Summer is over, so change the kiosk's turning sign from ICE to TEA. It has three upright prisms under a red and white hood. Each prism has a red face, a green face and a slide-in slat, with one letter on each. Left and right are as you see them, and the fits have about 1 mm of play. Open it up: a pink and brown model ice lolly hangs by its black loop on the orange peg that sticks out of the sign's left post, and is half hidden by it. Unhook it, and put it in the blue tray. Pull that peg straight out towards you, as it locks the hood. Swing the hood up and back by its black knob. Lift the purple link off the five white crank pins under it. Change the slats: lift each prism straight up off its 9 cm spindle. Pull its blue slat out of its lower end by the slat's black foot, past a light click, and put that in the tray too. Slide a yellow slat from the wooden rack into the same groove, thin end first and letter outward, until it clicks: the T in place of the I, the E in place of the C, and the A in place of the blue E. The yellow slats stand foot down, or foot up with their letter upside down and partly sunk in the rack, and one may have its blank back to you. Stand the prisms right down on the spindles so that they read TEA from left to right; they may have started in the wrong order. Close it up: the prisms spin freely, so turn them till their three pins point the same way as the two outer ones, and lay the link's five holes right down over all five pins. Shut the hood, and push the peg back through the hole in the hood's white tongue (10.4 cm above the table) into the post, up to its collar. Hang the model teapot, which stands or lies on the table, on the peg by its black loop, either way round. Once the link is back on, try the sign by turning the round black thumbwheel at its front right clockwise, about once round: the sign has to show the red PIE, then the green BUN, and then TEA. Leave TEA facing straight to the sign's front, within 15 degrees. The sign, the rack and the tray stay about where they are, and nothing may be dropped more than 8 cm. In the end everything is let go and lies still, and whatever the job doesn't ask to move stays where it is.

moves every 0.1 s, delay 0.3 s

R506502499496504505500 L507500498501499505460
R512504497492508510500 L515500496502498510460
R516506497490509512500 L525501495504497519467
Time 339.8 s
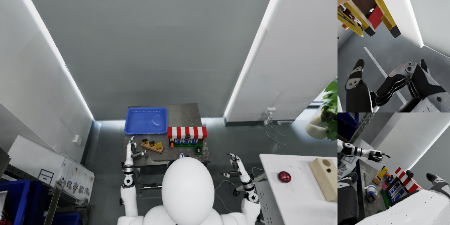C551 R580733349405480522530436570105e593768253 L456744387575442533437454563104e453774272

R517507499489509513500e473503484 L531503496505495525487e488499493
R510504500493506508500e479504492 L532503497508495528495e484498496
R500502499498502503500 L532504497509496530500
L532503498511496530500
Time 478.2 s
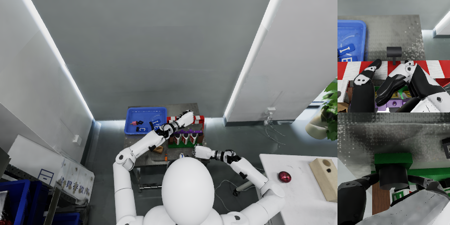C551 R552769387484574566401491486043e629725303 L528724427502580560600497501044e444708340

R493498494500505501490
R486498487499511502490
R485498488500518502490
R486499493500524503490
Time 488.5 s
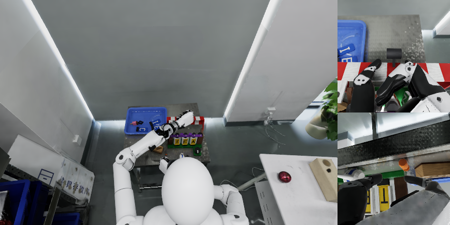C551 R498769366512560579403491522034e587758310 L528724427502580560600497501045e444708340

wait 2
L501504505500502500500
L501507511500503500500
L501508513
L502506512
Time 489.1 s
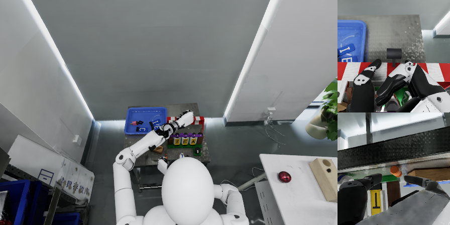C551 R496771368510559580402491519034e587757311 L528724428502580561600496501045e444708340

L502503507500500500492
L502501502500500500492
L502500500500501500460
L502500500500501500460
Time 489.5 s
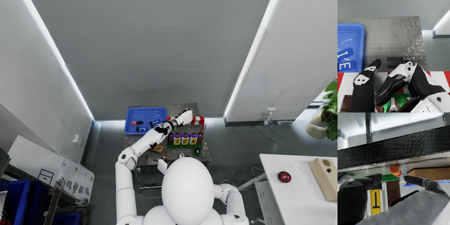C551 R496771368510559580402491519034e587757311 L528726433503580560600496499045e447708340

L500501500500500500476
L501500500500500500476
L501500500500500500476
hold
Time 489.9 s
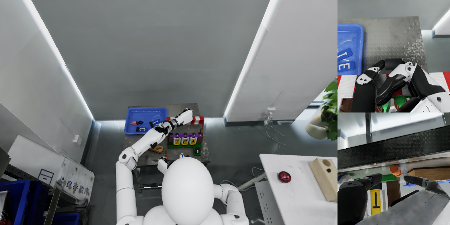C551 R496771368510559580402491519034e587757311 L528727433504580560600496499030e448708340

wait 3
L502488490499501500490
L503477481498502500490
L503474470495502499490
L501476465493501499490
L500482461493501499490
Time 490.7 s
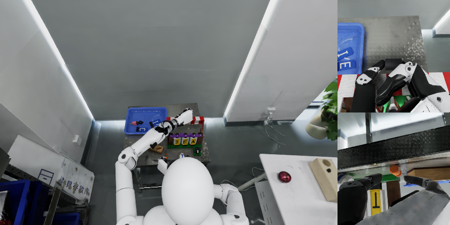C551 R496771368510559580402491519034e587757311 L528724431503581559600497499030e446707340

L500488459493501500490
L500495458493501500490
L500501458493501500490
L499509460492500499490
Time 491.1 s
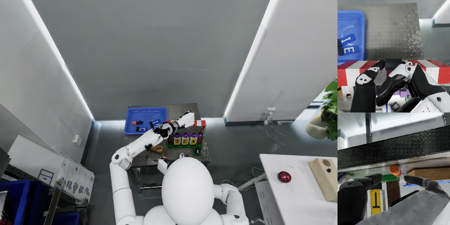C551 R496771368510559580402491519034e587757311 L529718416504586550600496499030e440704339

L499513462492500499490
L499514471493500499490
L499513480495500499490
L499511486496500499490
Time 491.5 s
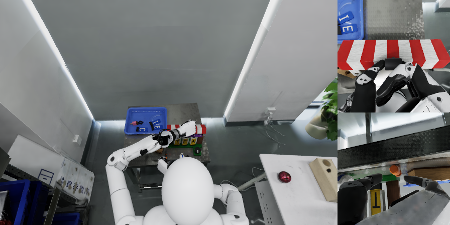C551 R496771368510559580402491519034e587757311 L529721400503592539600497499030e435705337

L499510489497500499490
L499510491497500499490
L499510492497500499490
L499505495498499499526
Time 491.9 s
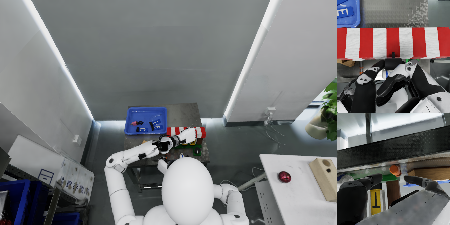C551 R496771368510559580402491519034e587757311 L529727392503594533600497500030e433709336

L499501498499499499526
L500499500500500500520
L499500500500500500505
hold
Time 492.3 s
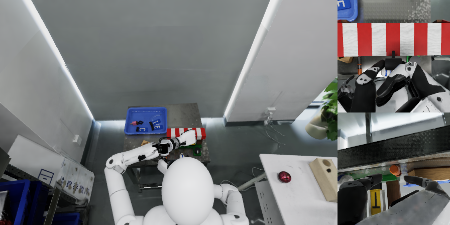C551 R496771368510559580402491519034e587757311 L529730389504595530600496500036e433711336

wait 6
R501504506501499500500
R502508512502497500500
R503510515
R503510515
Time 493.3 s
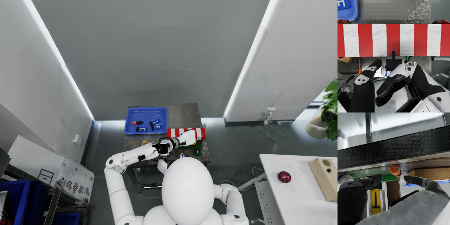C551 R496771368509559580402491518034e587757311 L529730389504595530600496500043e433711336

R501505509500500500492
R501502504500501500492
R501502501499500500471
R501501500499500500475
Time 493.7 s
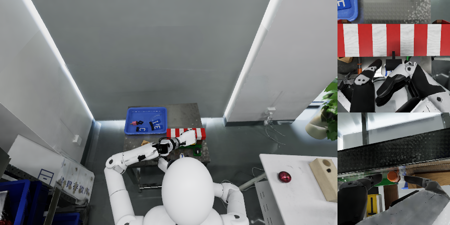C551 R496774373507557582402490516033e589756312 L529730389504595530600496500043e433711336

R501500500500500500489
R501500500500500500489
R501500500500500500489
hold
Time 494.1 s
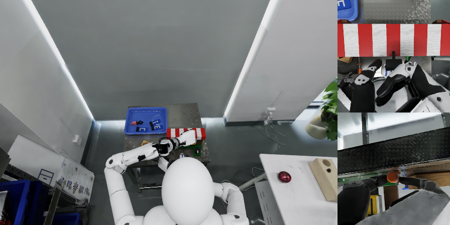C551 R496774374508558581402490516016e589756312 L529730389504595530600496500043e433711336

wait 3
R500491500 L501493493
R500482501 L501486486501501500500
R502482501501501504490 L497482488501500499500
R504488500501501506490 L491484494500498499500
R508492499500502513490 L482484503499495499500
R509491499500502520490 L475484508498492498500
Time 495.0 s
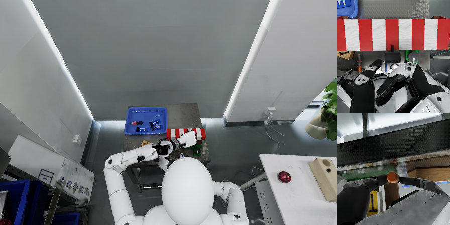C551 R497770374507558581402489516016e589756312 L529727386504595530600496500043e432709336

R511491497500503525490 L470489511498491498500
R512490497500503529490 L468495511498491498500
R511488496500503531490 L459504515497488497500
R510489495499503531490 L451511518496485496500
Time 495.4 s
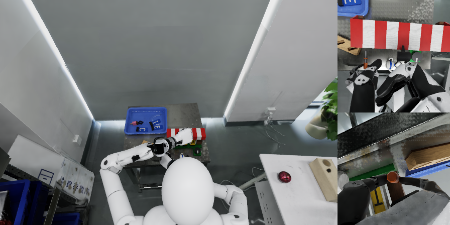C551 R499764374495557582407467518016e593757307 L521721386504596528599493508043e427707334

R508487496500502531490 L445511520495484495500
R508485498501502531490e488516470 L444507520494484495500
R507486500501502525490e486514477 L455505517496486495500e483510485
R503490499500501520490 L467506513497489496500e489510489
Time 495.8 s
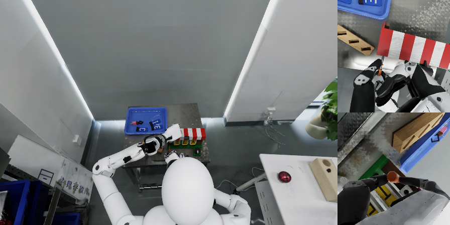C551 R502757373473549583433429520016e596763295 L504723392505597525596489525043e418709328

R501494500500501511490 L484506506498495498500
L493502502
hold
hold
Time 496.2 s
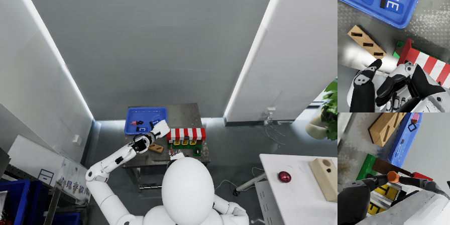C551 R505751374460537584459411520016e593767288 L488725398508598521589484542043e412711323

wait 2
R500500502500497500490
R500500504501493500490
R502499509502496499490
R502499513
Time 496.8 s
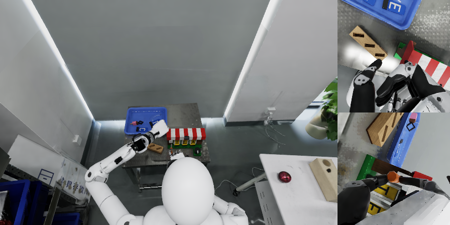C551 R504751373459536584461410520016e592767287 L487725398508598520589484543043e411711322

R500498513
R499497513
R500498515
R500499518
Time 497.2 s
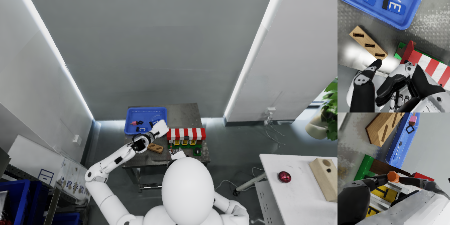C551 R505751377456536582460410518016e594766290 L487725398508598520589484543043e411711322

R500500516
R500500514
R500500508
R500500503
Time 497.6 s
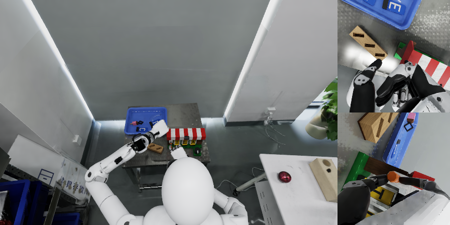C551 R505750383455535582460410517016e592765294 L487725398508598520589484543043e411711322

hold
hold
hold
hold
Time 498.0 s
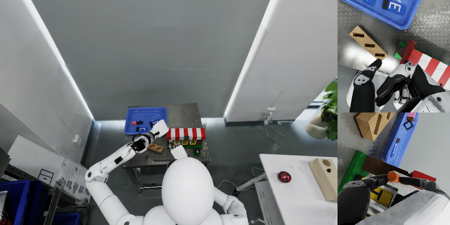C551 R504750385455535582460410517016e591765295 L487725398508598520589484543043e411711322

R501500501500500500521
R501500501500500500521
R501500501500500500516
R499500499500499500505
R504501490
R510502482
R508509478
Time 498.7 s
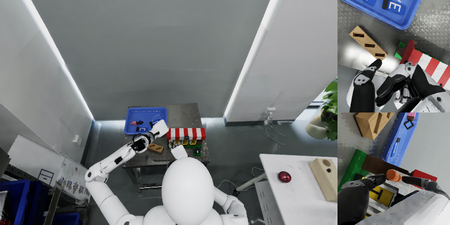C551 R505751386455536582460410517025e592765295 L487725398508598520589484543043e411711322

R502513479
R495515478 L510503487498500500500
R493516478499499500500 L520505475497500499500
R492516477 L529510465494498498500
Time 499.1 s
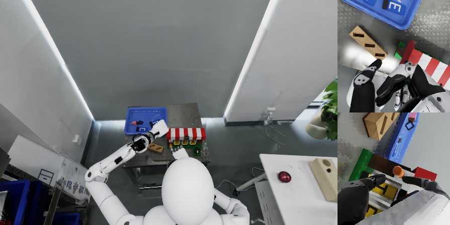C551 R507752380455535582460410517025e595765291 L487725398508598520589484543043e411712322

R493514477500499500500 L530516462491496498500
R493513474 L534525465490495498500
R495512472500498500500 L534531471489494498500
R500507468 L538540472487494498500
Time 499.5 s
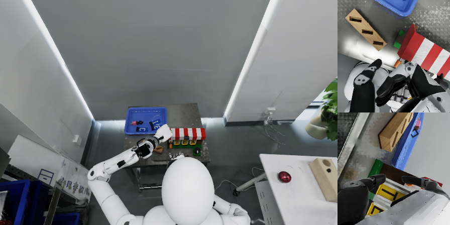C551 R505757371455536582459410516025e595767285 L494728388509599514587485547043e415713325

R507502466501498500500 L540545473487493498500
R516495465501498499500 L541545471486493499500
R523489465501498498500e529487471 L540541470486493499500
R529487465501498498500e535481471 L536533477488493500500
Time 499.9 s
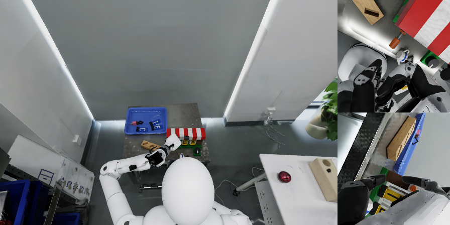C551 R504760360453534581459410514025e597767278 L508741377512599499581491558043e427720331

R531490464500497498500 L532529484489494500500
R532491462501496497500 L529525496490494500500
R532493461501496497500 L528526504490495500500
R528492467501497498500 L526523509491496500500
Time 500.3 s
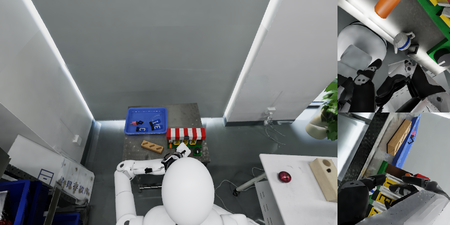C551 R513754346451532581457410510026e608762268 L522756368514597483573502568043e444727335

R525489474501498498500 L523520510492498500500e524499502
R515493486 L514510506496499499500e513496503
R506500494e505493492 L504502503
Re499500494
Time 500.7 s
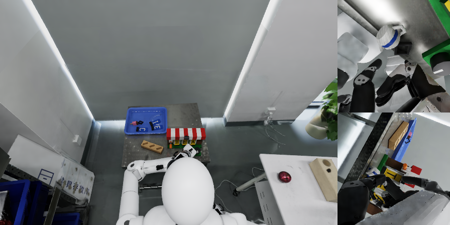C551 R524749333448531579455411505026e622750261 L532766370516594470569511572043e455730335

R499501497
R499500499
hold
hold
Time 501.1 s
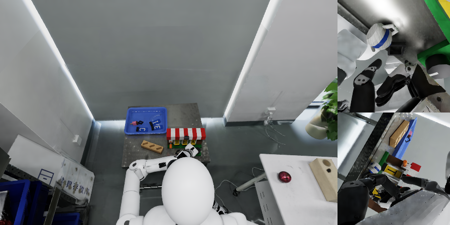C551 R527748331448531579454411505026e625746259 L534768371517593469568512572043e457730336

L500507503500500500496
L498514505
L496517504
L496516503
L497510501
L497506499
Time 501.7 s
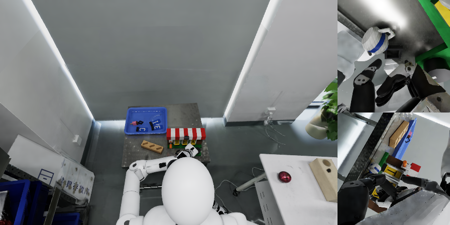C551 R527748331447531579454411505026e625746259 L535770372517594469569511572043e457731335

L496506499499499501460
L496506499498499502460
L497504499498500501488
hold
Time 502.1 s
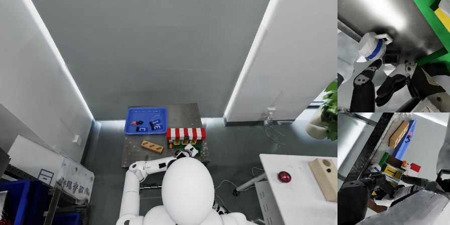C551 R527748331447531579454411505026e625746259 L534772373517594470569510572029e457732334

hold
hold
hold
hold
